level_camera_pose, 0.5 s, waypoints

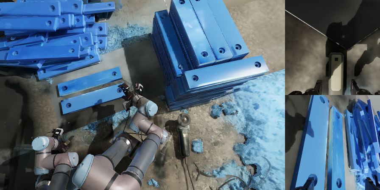R -146 1102 356, -65 55 53, -18 -79 59, 88. L -549 1250 10, 0 100 0, -78 0 63, 53. Camera 1265, 0 96 29, 100 0 0
R463776339435555553482421559088 L363812252500600500422500563053

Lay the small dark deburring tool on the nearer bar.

R464776339436555553481421559088 L363814253500600500422500563052
